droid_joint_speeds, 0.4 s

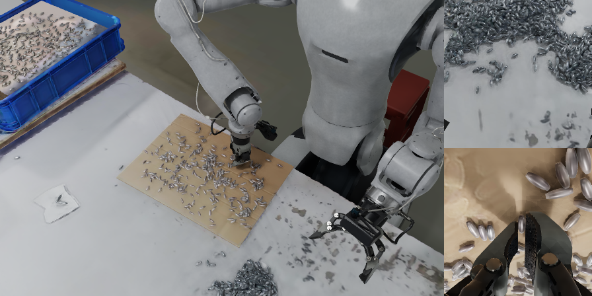R joints 2 -55 -54 -116 -82 -34 33, 207 -185 12, -1 0 -100, 43 90 0, 5. L joints 89 -85 -93 -125 79 -7 -64, 458 244 246, 79 -11 -60, -15 -99 -1, 121. Camera 937 313 1069, -52 -41 -75, -63 78 1

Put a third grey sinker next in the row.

[0.14, 0.08, 0.00, -0.16, 0.07, -0.07, 0.04, 1.00, 0.00, 0.00, 0.00, 0.00, 0.00, 0.00, 0.00, 0.00]
